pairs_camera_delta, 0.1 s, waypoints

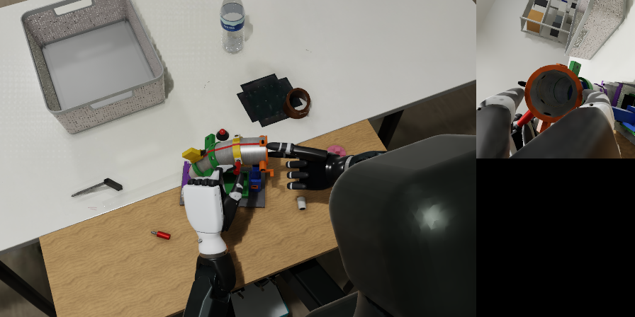R 65 -14 1069, -94 -32 15, 8 21 97, 61, tips -19 32 218, -12 106 212, -21 60 145, -42 70 137, -64 81 133. L 0 22 1015, 67 -73 13, -64 -66 -38, 12, tips 25 101 183, 18 136 181, 26 99 132, 45 106 120, 66 117 112. Camera 1107, 0 -48 -88

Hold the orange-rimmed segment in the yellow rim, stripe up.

R: rotation rx=-0.2 ry=-0.3 rz=-0.2 grip=-45 index index_x=+0 index_y=+0 index_z=+0 | L: position x=+1 y=-6 z=+10 rotation rx=-0.5 ry=+0.0 rz=-0.3 grip=-12 thumb thumb_x=+0 thumb_y=+0 thumb_z=+0
